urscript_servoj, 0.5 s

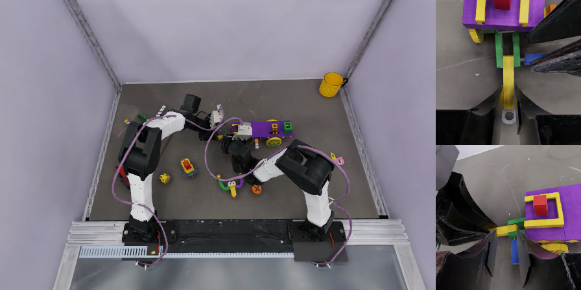R joints 52 113 46 55 41 27, 370 6 82, 97 18 -17, 11 -94 -33, 26. L joints -21 118 79 -23 44 53, 397 56 40, 7 -77 -63, -100 -9 0, 13. Camera -162 12 954, 49 4 -87, 0 -100 -4
servoj([0.9098, 1.9639, 0.7990, 0.9545, 0.7196, 0.4759]) # right
rq_move(180) # right
servoj([-0.3592, 2.0523, 1.3812, -0.4001, 0.7673, 0.9227]) # left
rq_move(216) # left

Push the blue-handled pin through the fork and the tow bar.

servoj([0.9225, 2.0116, 0.7725, 0.9066, 0.6988, 0.4770]) # right
servoj([-0.3592, 2.0523, 1.3803, -0.3988, 0.7673, 0.9241]) # left
rq_move(255) # left
